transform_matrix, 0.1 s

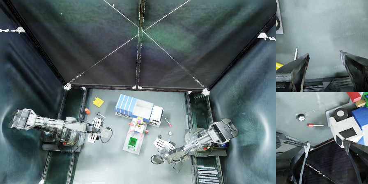R -6 -192 160, 61 -4 -79, 41 87 26, 63. L 31 236 136, 12 -29 -95, -96 21 -18, 60. Camera -218 11 1257, 44 -2 -90, 3 -100 3
right matrix: -0.680 0.407 0.609 -0.006 0.483 0.874 -0.045 -0.192 -0.551 0.264 -0.792 0.160; gripper: 0.063
left matrix: -0.251 -0.961 0.117 0.031 -0.935 0.209 -0.286 0.236 0.250 -0.181 -0.951 0.136; gripper: 0.060

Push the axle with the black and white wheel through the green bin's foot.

right matrix: -0.681 0.407 0.610 -0.006 0.482 0.875 -0.045 -0.191 -0.552 0.264 -0.791 0.160
left matrix: -0.304 -0.949 0.085 0.054 -0.947 0.292 -0.132 0.254 0.100 -0.121 -0.988 0.138
